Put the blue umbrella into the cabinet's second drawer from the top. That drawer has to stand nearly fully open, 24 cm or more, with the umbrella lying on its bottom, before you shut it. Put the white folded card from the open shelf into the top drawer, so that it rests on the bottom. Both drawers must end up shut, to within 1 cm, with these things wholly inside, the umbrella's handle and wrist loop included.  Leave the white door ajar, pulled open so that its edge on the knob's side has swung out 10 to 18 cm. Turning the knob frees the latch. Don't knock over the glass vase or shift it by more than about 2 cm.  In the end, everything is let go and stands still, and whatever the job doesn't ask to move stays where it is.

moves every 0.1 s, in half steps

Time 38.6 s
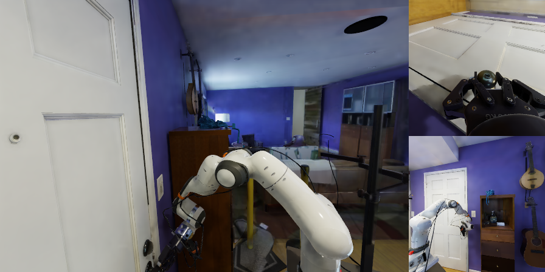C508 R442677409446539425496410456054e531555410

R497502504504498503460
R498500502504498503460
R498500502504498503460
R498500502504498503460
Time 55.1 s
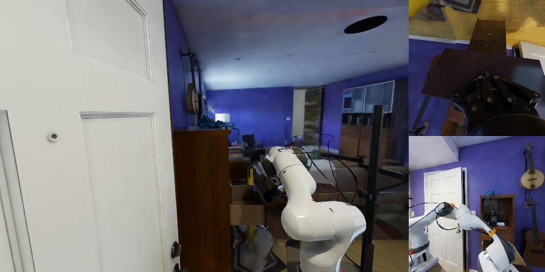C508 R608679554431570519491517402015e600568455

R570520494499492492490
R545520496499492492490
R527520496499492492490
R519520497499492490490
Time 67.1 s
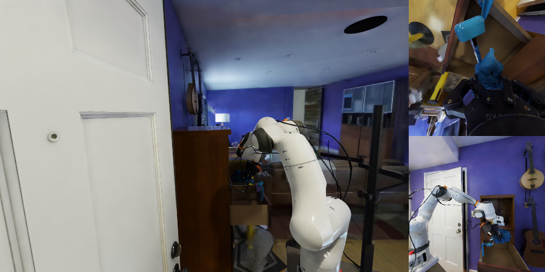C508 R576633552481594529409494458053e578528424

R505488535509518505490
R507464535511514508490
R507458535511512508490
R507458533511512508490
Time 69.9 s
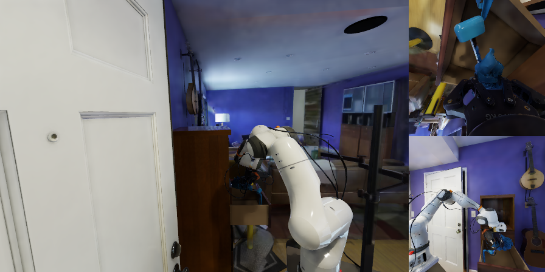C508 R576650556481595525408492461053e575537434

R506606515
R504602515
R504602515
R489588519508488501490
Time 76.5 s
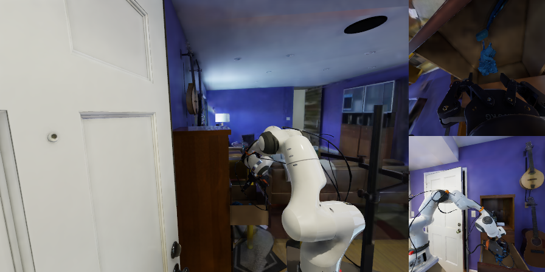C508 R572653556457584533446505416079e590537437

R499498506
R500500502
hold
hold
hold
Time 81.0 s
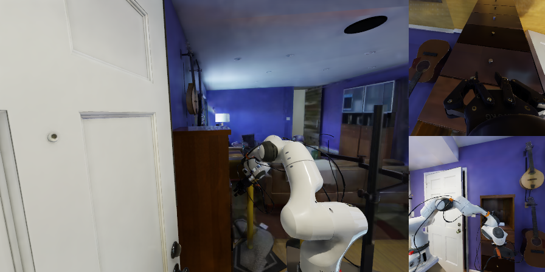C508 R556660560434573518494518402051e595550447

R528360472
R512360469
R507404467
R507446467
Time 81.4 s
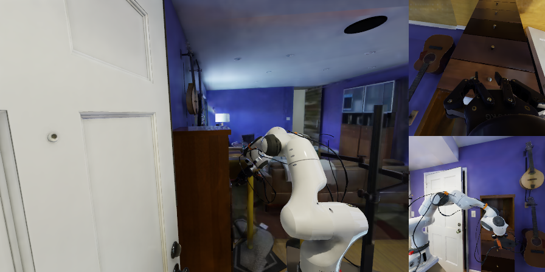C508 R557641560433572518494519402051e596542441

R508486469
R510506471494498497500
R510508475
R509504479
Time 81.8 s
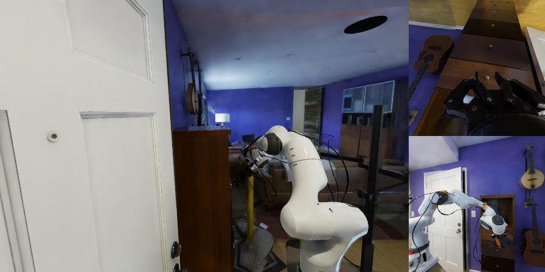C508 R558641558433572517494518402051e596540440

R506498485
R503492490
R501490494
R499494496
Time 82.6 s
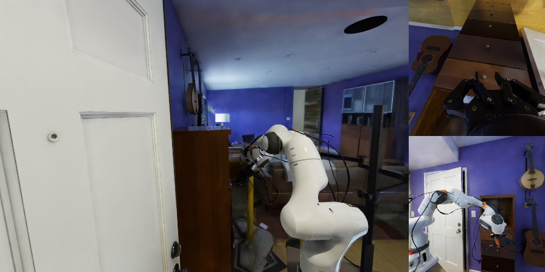C508 R558640556434573516495517402051e596539439

R501502504
R501500504
R499500504
R499500504
R499500504
R499500504
R499500504
R499500504
R499500504
R499500504
R499500504
R485506504502500500490
R471510506502500500490
R457516506502500500492
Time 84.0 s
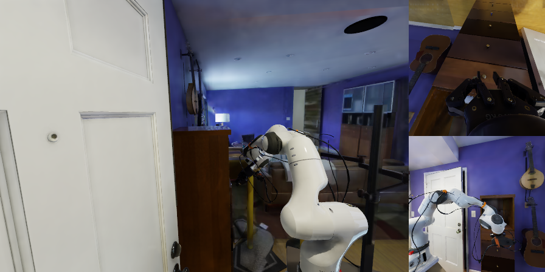C508 R557640555434573515496517402041e595539439

R449520507
R446524509
R446524511
R462518511
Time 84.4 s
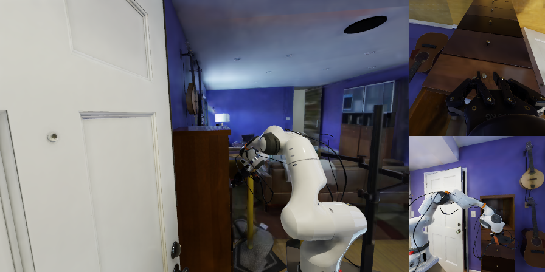C508 R549643555434574515497517401041e592540439

R478512513
R490506515501504504460
R496504516501506504460
R498502514501506504464
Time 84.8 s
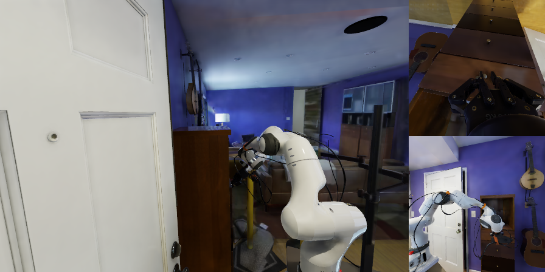C508 R548643556435574515496517402022e592540440

R496504512501504504474
R496506501499502504484
R496506497497500504487
R496506497497500504487
R496506497497500504487
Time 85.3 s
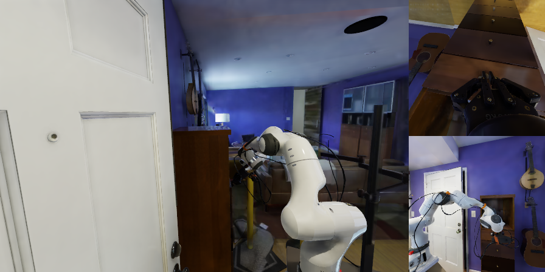C508 R548643557434574516495518402014e592541440

R496506497
R496506497
R496506497
R496506497
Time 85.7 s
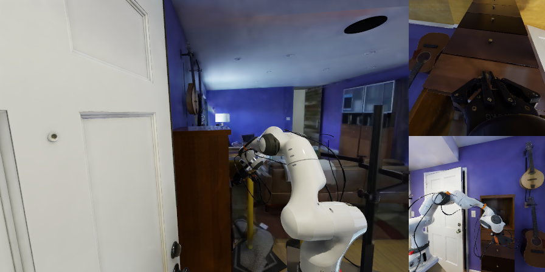C508 R548643557434573517494517402014e592541440

R525506497
R553506495
R592506493
R624506491
R647506490
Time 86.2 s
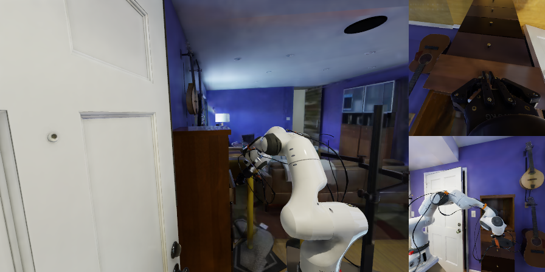C508 R556643556432572516494516401014e596541440

R657508490
R659508490503498492490
R655508489503498492490
R651508489503496490490
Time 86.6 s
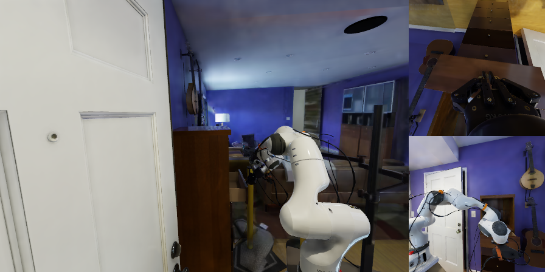C508 R577643555431570517492516402014e603541440

R649508489503494490490
R649508489501494490490
R651508489501494490490
R643508490501494490490
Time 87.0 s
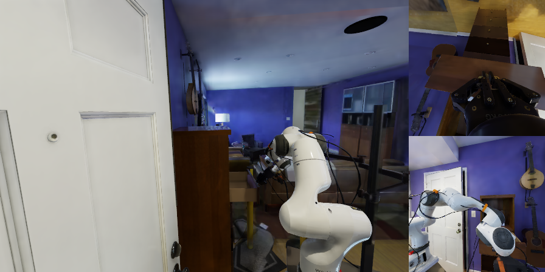C508 R596643555431570518491517402014e610542440

R635508491501492490490
R618508490501492490490
R604508490499492490490
R576508492500492488490
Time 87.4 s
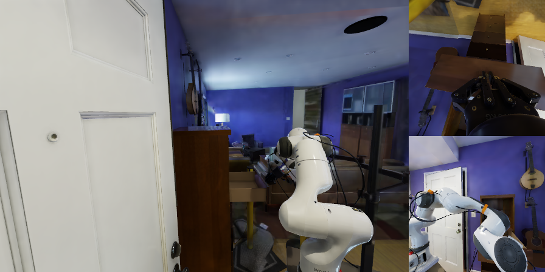C508 R610643554431570519491517402014e615545441

R549508495500492488490
R531508494500492488490
R523508495500492488490
R523508495500492488490
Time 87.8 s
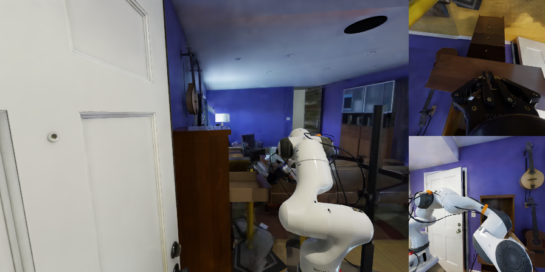C508 R613643554431570518492517402014e616546441

R521508495499494490490
R517508496499496492490
R513508496
R506508497
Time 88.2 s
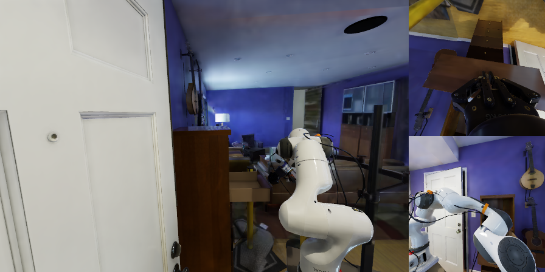C508 R615643554433573516495517402014e616546442

R505508497
R503508496
R503508496
R502500498500500500537
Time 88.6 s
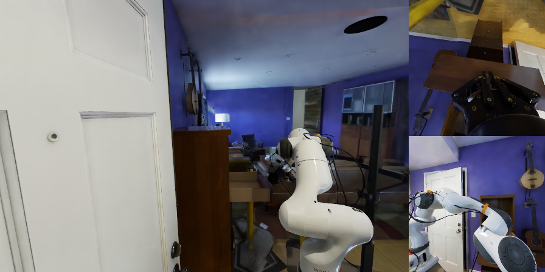C508 R615643554434573516495517402015e616546442

R502492498500500500537
R506488499500500500535
R502476500502500502525
R504442503501500504516
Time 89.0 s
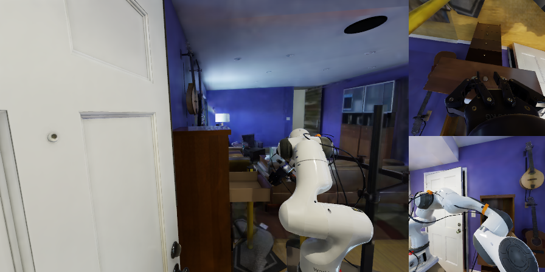C508 R618643553435575516496517402048e616546442

R506412501501500506506
R488374498501506508536
R469346494498512512536
R426346492496518518536
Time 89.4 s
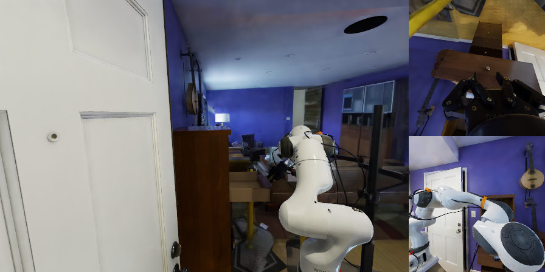C508 R619631554435574517495518402063e616544439

R388358490493522521529
R351392493492526525520
R327420496492528527510
R322440499492532527500
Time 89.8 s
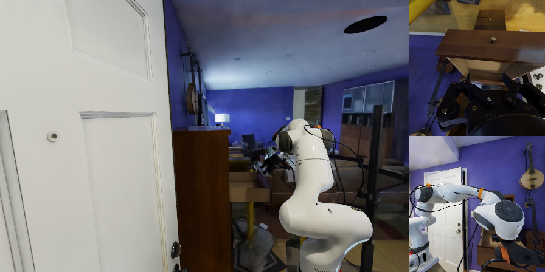C508 R602616556431570520485514402087e610536434

R324450500492532525500
R329454498492532525500
R335454499492532525500
R337460499493530523500
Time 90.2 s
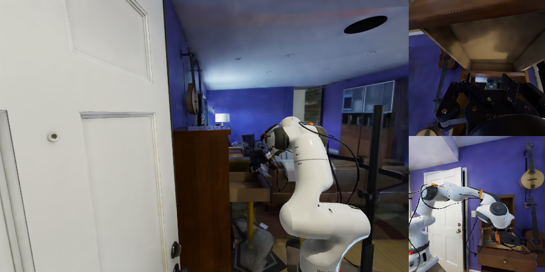C508 R578613560428564526473509404087e602532432

R338468500493528521500
R340478502493524519500
R342484504494522517500
R343492508494520515500
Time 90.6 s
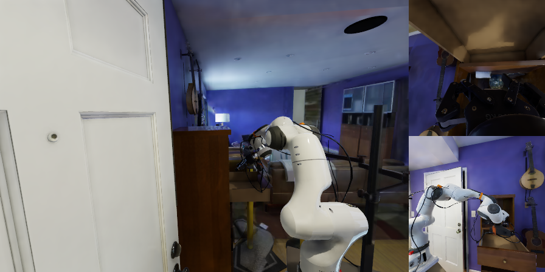C508 R554612563426560531466506406087e595531431

R347500513494520515500
R348508519494520515500
R347512525494518515500
R392504521494516513500
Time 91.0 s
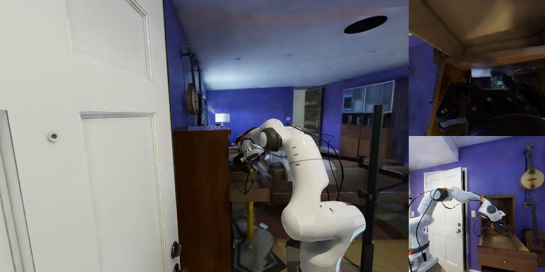C508 R532615565426559533461504408087e589533433

R437496517494512511500
R476486513496512512500
R494480511496512512500
R495478505497510510500
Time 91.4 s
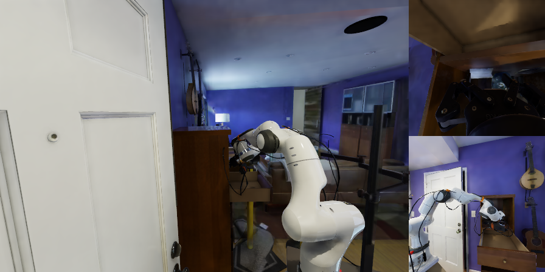C508 R528616566426558534460503409087e586535435

R492480503497510510500
R490484499497508508500
R491488495499504506500
R495492493
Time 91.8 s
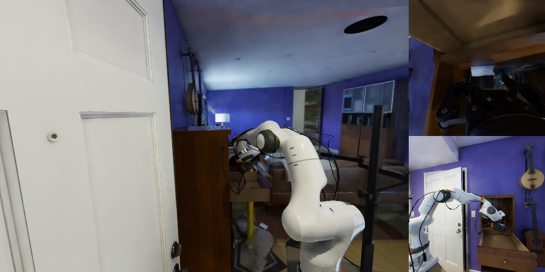C508 R527614567425556536457500410087e587535435

R501494492
R503496492
R503498492
R501500492
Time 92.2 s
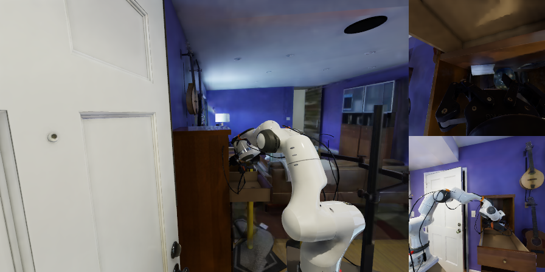C508 R527613568425555536456500410087e587535435

R501502492
R501504494
R501502496
hold
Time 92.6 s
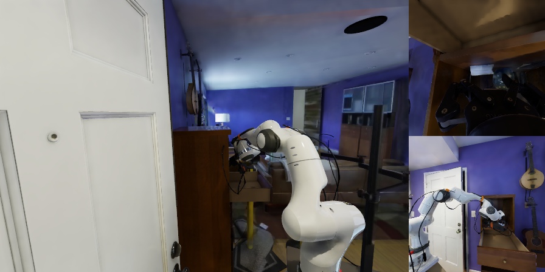C508 R527614567425556536456500410087e587535434

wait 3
R481516507
R460530515
R442542522
R433552531
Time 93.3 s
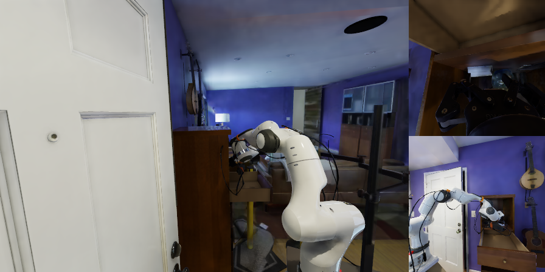C508 R522616566425556536457500410087e586536435

R440546538
R450538541
R466526538
R479516535
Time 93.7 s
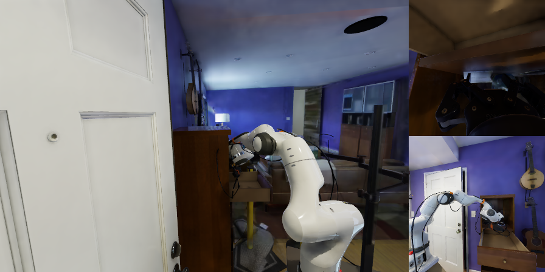C508 R516621567425557535457500410087e583539438

R488508539
R492504545
R504504545500506502500
R516508545500508502500
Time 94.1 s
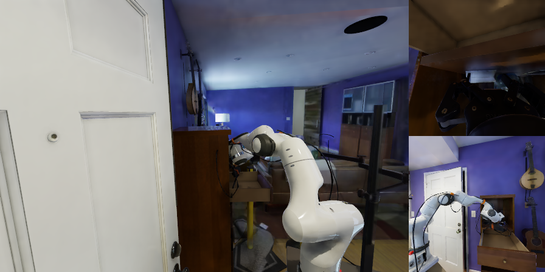C508 R516621570425556536457501410087e583541439

R526510542498512502500
R532508543498512502500
R530508543498514502500
R530506545498514502500
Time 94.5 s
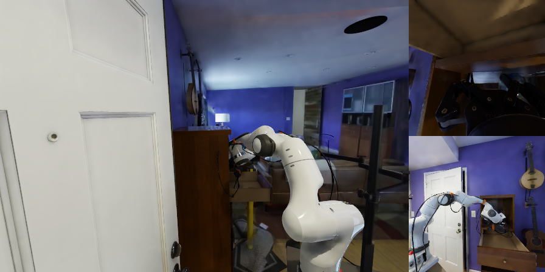C508 R521621573428556540452501412087e584542440

R526506546498514502500
R524508546498514502500
R524508548498514502500
R523508550498514502500
